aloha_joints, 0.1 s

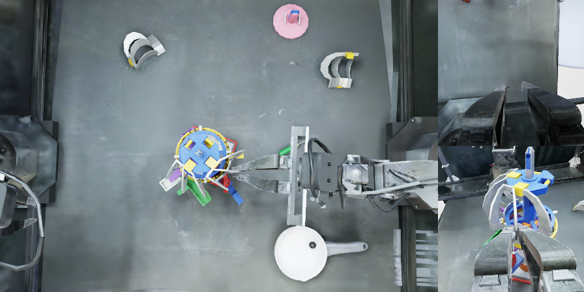R joints 6 -11 51 20 -30 -11, -18 -27 218, 5 97 -22, 99 -7 -8, 3. L joints -24 -51 42 -1 72 -29, -82 298 244, -20 -39 -90, -97 -3 23, 14. Camera -4 6 721, 6 0 -100, 0 -100 0
[-0.418, -0.889, 0.733, -0.013, 1.262, -0.509, 0.24, 0.106, -0.199, 0.896, 0.343, -0.523, -0.184, 0.04]

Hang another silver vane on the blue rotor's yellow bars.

[-0.418, -0.889, 0.733, -0.013, 1.262, -0.509, 0.24, 0.131, -0.147, 0.922, 0.348, -0.662, -0.209, 0.00]
